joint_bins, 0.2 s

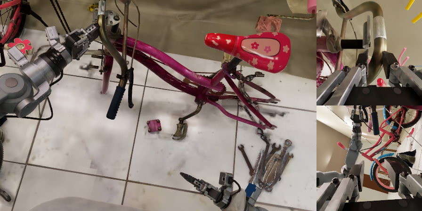R joints -66 52 -22 61 87 -13 -85, 241 -74 250, 30 90 31, 24 24 -94, 36. L joints 44 -16 15 -106 -147 1 14, 572 230 482, 85 -52 -12, 2 -19 98, 21. Camera 109 -14 1196, 34 6 -94, 18 -98 0

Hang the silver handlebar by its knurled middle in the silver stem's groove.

128 128 128 128 128 128 128 90 128 128 128 128 128 128 128 0
